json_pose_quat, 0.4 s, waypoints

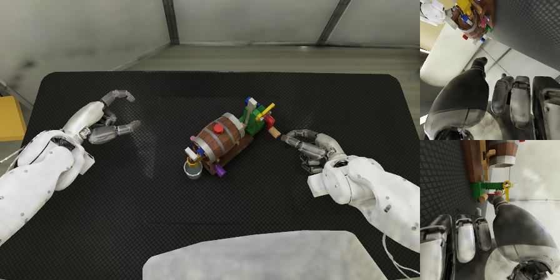R 519 -155 72, 41 84 -36, -48 53 70, 35, tips -42 -75 200, -38 -116 199, -18 -77 99, 1 -78 93, 19 -85 82. L 546 252 148, 29 -82 -49, 95 32 2, 60, tips -55 65 200, -54 135 201, -21 74 101, -1 77 95, 18 83 84. Camera 176 52 786, 42 0 -91, 1 -100 0
{"right": {"position": [0.519, -0.155, 0.072], "rotation": [0.315, -0.110, 0.816, 0.472], "gripper": 0.035, "thumb": [-0.042, -0.075, 0.200], "index": [-0.038, -0.116, 0.199], "middle": [-0.018, -0.077, 0.099], "ring": [0.001, -0.078, 0.093], "little": [0.019, -0.085, 0.082]}, "left": {"position": [0.546, 0.252, 0.148], "rotation": [0.414, 0.508, 0.699, -0.285], "gripper": 0.060, "thumb": [-0.055, 0.065, 0.200], "index": [-0.054, 0.135, 0.201], "middle": [-0.021, 0.074, 0.101], "ring": [-0.001, 0.077, 0.095], "little": [0.018, 0.083, 0.084]}}

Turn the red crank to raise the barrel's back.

{"right": {"position": [0.530, -0.137, 0.064], "rotation": [0.316, -0.117, 0.818, 0.467], "gripper": 0.037, "thumb": [-0.042, -0.076, 0.200], "index": [-0.038, -0.115, 0.199]}, "left": {"rotation": [0.415, 0.508, 0.699, -0.285], "gripper": 0.063, "index": [-0.053, 0.134, 0.201]}}
